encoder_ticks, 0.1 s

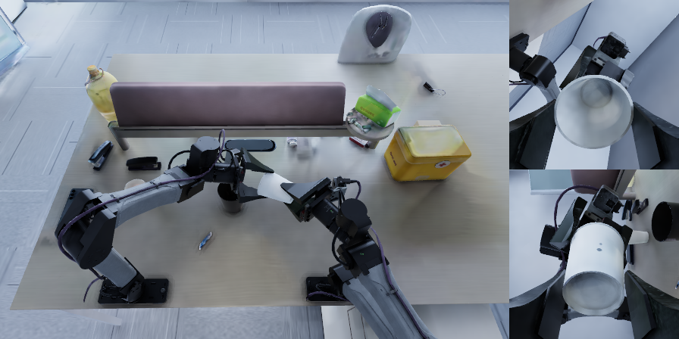R joints 22 23 21 -2 -16 88, 202 -141 261, 78 62 -7, -4 -6 -100, 60. L joints -41 92 61 11 43 -103, 236 -85 253, 6 -96 -27, 48 -20 85, 76. Camera -177 -48 954, 55 -1 -84, -1 -100 0
2296,2307,2284,2026,1863,3047,60,1579,3099,2736,2172,2535,876,76

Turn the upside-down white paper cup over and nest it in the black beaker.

2296,2307,2284,2026,1863,3047,87,1579,3099,2736,2172,2535,876,35
